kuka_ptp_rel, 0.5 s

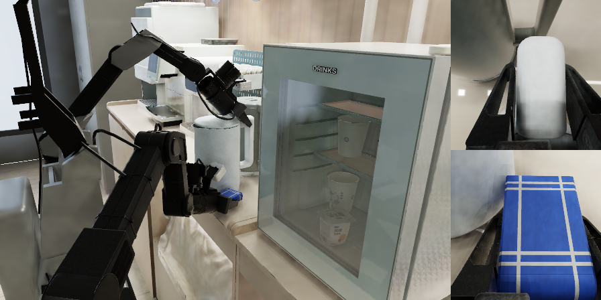R joints 53 163 -76 -61 -25 11, 420 96 17, 85 40 -35, 43 -90 1, 52. L joints -16 133 -99 14 12 -15, 540 210 207, 71 4 -71, 6 -100 0, 32. Camera -4 -720 494, 43 84 -33, 89 -45 1

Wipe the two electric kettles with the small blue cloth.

R: PTP_REL {A1 -3.58, A2 -11.78, A3 5.58, A4 8.86, A5 3.80, A6 -0.75}
R: GRIP(10.8)
L: PTP_REL {A1 -0.08, A2 0.12, A3 -0.22, A4 0.12, A5 0.28, A6 0.12}
L: GRIP(0.0)
